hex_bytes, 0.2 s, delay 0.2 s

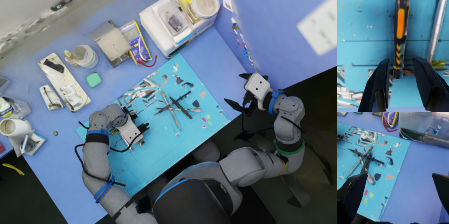R 195 792 129, -69 60 41, 54 5 84, 82. L -138 949 26, 11 98 -16, -80 -1 -60, 28. Camera 984, 0 100 8, 100 0 0

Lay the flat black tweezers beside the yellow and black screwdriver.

8008008008008008000008377577F582D7BE638A49
